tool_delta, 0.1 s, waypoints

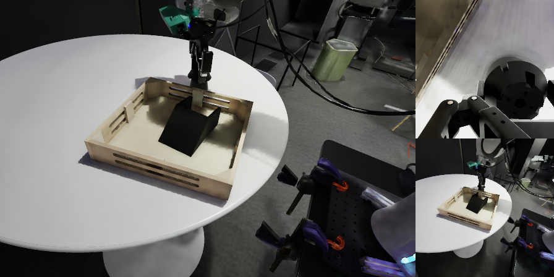R 4 331 632, -1 100 1, -32 -1 95, 73. Camera 375, 7 68 73, 99 -10 0

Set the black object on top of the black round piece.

R500500503501499500515
